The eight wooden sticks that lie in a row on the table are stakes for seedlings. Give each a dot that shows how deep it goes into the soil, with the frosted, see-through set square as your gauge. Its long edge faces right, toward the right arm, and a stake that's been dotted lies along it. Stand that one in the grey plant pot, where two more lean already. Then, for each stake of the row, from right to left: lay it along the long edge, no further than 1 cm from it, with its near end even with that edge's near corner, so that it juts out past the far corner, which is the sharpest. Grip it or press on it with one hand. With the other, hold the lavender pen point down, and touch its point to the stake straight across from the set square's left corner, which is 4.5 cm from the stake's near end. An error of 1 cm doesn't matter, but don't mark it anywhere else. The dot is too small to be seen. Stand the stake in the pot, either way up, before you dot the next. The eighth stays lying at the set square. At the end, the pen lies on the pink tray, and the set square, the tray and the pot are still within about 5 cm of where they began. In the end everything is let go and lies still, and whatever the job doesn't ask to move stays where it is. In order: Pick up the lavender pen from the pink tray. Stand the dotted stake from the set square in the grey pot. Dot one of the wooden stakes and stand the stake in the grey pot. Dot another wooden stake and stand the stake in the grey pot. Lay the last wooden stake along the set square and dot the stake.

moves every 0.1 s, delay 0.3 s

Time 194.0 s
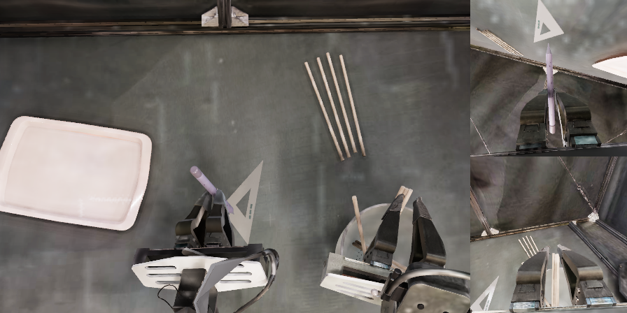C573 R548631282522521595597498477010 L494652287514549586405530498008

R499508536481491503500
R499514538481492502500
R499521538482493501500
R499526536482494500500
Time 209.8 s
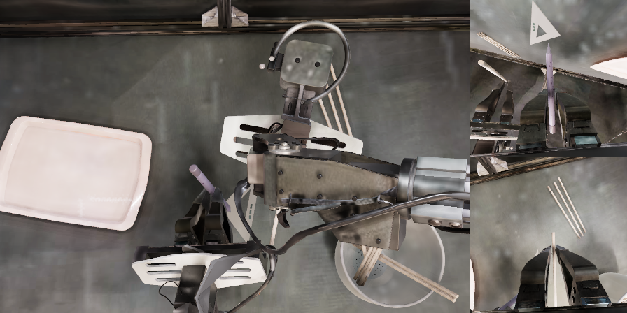C573 R520650306513585551598498478003 L493654288512550586404528497008

R508459491515502499497 L504491495500501497492
R512461488515501498497 L503493496
R517462487516502497497 L502495498
R519465486515502497497 L501497500
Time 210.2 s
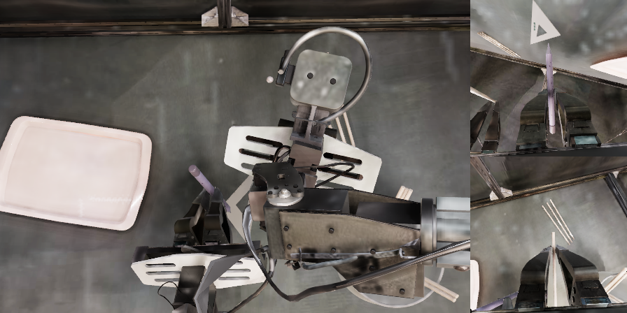C573 R522637303518574565597498475003 L493654288512550586404529497008

R523470484515502496497 L501498500
R527471482515502495497
R529472481515502495497
R531474479515502495497
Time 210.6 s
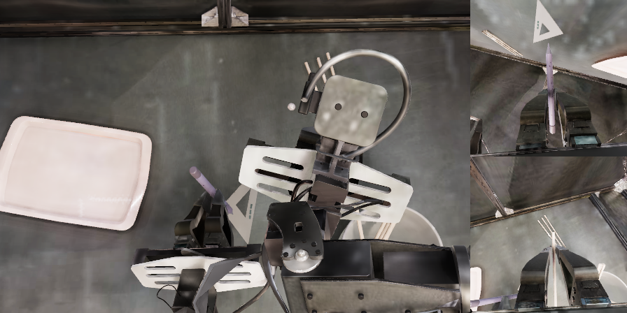C573 R527626298522561576596499473003 L493652287513549586405530497008

R532477478516502495497
R531479479516502495497
R530490476518502494497
R530501474520502493497
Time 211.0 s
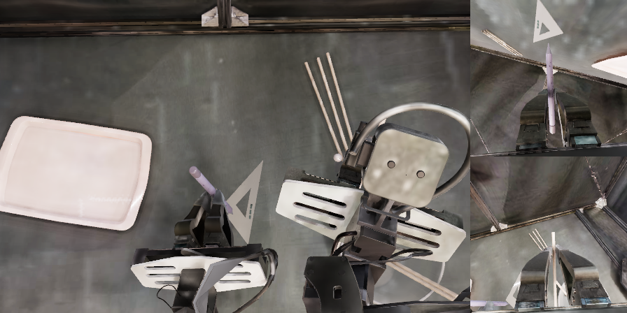C573 R537617291527546585595499470003 L493652287513549586405530497008

R521504481515501495497
R512517486512500494497
R506529489511501495497
R504535489511501494497
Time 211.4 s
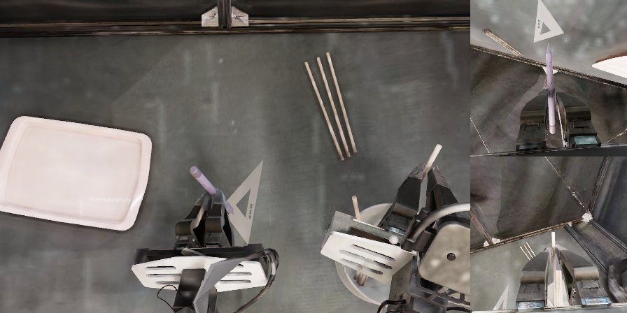C573 R547614283531527591595501468003 L493652287513549586405531497008

R503526491508500495497
R503522493506500495497
R502521495505500496497
R501520495505500496497
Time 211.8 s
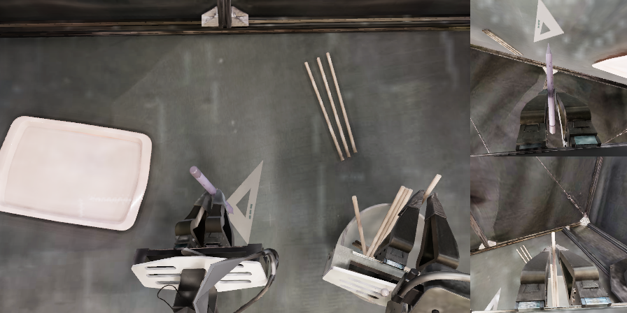C573 R549623279532515593594502467003 L493652287513549586405531497008

R502517496504500497497
R502514497504500497497
R502512497503500497497
R502510497503500497497
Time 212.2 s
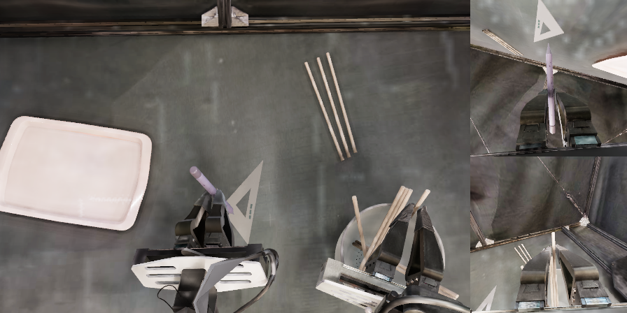C573 R548629278533510594594501467003 L493652287513549586405531497008

R502509498503500498497
R502510498503500498497
R502509498503500498497
R502506498
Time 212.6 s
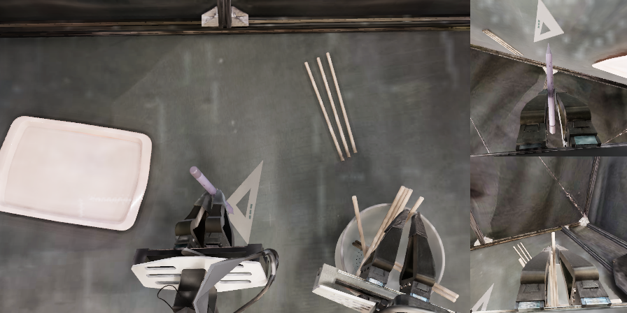C573 R548633277533507594594500467003 L493652287513549586405531497008

R502503498
R502501498
R502501499
R502500499
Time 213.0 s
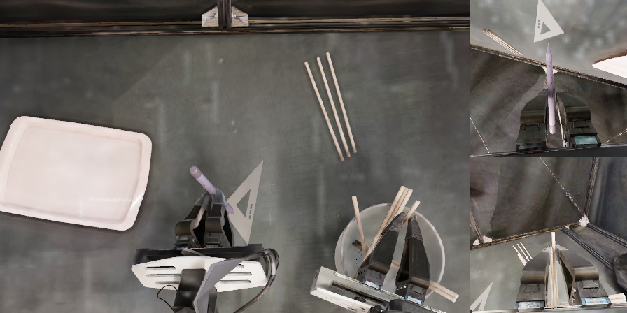C573 R548636276533505594594500467003 L493652287513549586405531497008

R502500500
hold
hold
hold
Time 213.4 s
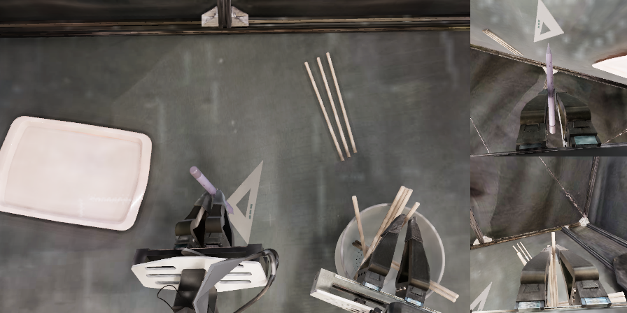C573 R548636276533504594594500467003 L493652287513549586405531497008

hold
hold
hold
R500500500500500500514
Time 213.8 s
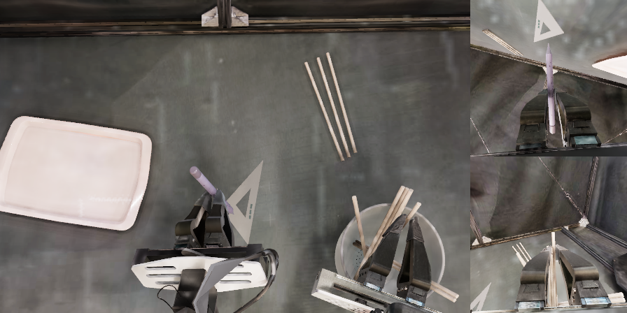C573 R549636276533504594594500467003 L493652287513549586405531497008

R500500500500500500507
hold
hold
hold
hold
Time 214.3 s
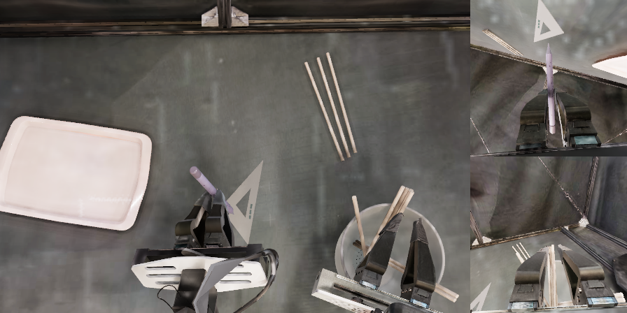C573 R549636276533504594594500467011 L493652287513549586405531497008

hold
R499496505496497501500
R498491511492494502500
R496486519486491504500
R496483524483489505500
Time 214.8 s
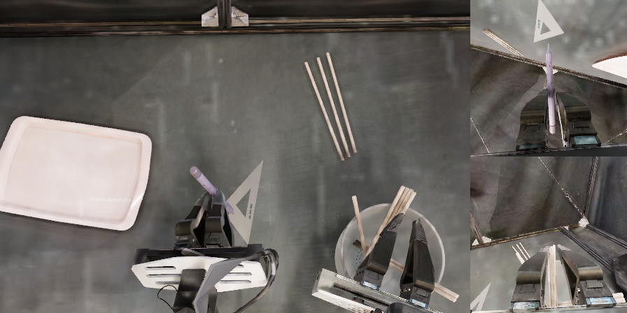C573 R549636276533504594594499467010 L493652287514549586405531497008

R496484529482489505500
R495486531481489505500
R495491534481490504500
R495495535481490504500
